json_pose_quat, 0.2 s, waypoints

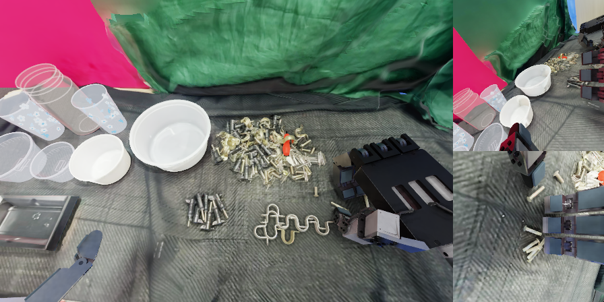R 507 -84 18, -7 -4 -100, -91 40 5, 27, tips -110 -68 129, -99 -99 126, -75 -118 127, -52 -135 120. L 423 442 169, 94 -1 -35, 0 -100 1, 114, tips -111 41 144, -161 174 130, -136 197 130, -110 216 121. Camera 401 138 418, 49 6 -87, 3 -100 -5
{"right": {"position": [0.507, -0.084, 0.018], "rotation": [0.043, 0.547, -0.836, -0.003], "gripper": 0.027, "thumb": [-0.110, -0.068, 0.129], "index": [-0.099, -0.099, 0.126], "middle": [-0.075, -0.118, 0.127], "ring": [-0.052, -0.135, 0.120]}, "left": {"position": [0.423, 0.442, 0.169], "rotation": [0.007, 0.821, 0.004, 0.570], "gripper": 0.114, "thumb": [-0.111, 0.041, 0.144], "index": [-0.161, 0.174, 0.130], "middle": [-0.136, 0.197, 0.130], "ring": [-0.110, 0.216, 0.121]}}

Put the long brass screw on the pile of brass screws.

{"right": {"position": [0.508, -0.086, 0.010], "rotation": [0.042, 0.552, -0.833, 0.000], "gripper": 0.026}, "left": {"rotation": [0.007, 0.822, 0.004, 0.570], "thumb": [-0.112, 0.041, 0.144], "index": [-0.160, 0.174, 0.130], "middle": [-0.135, 0.196, 0.130]}}
